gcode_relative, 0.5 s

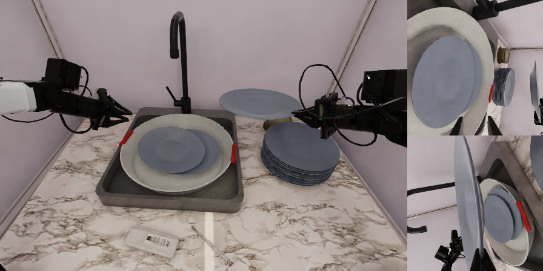R 384 -256 259, 69 62 -38, -32 -20 -92, 3. L 442 236 203, 48 -68 -55, 17 -54 82, 24. Camera -79 1 563, 77 -1 -64, 0 -100 2

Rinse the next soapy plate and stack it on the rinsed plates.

T1 G91 G1 X-32.4 Y-115.9 Z-50.6 A-0.2 B0.4 C-9.2 S0.0
T2 G91 G1 X-1.5 Y-0.7 Z-32.9 A1.4 B0.6 C-0.3 S24.0
